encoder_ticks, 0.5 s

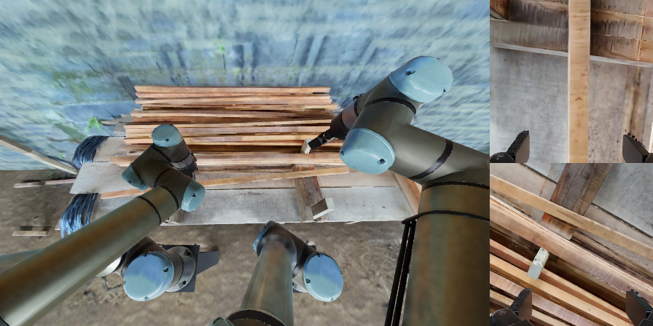R joints 55 -117 118 -106 -77 -63, 406 -298 386, 33 4 -94, -48 87 -13, 88. L joints 60 -103 136 -123 -91 55, 351 202 170, 0 0 -100, 99 11 0, 88. Camera 66 -27 826, 49 0 -87, 0 -100 0
2672,712,3386,847,1168,1336,88,2733,872,3598,647,1017,2671,88

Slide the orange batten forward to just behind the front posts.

2829,871,3489,694,1075,990,88,2733,872,3598,647,1017,2671,88
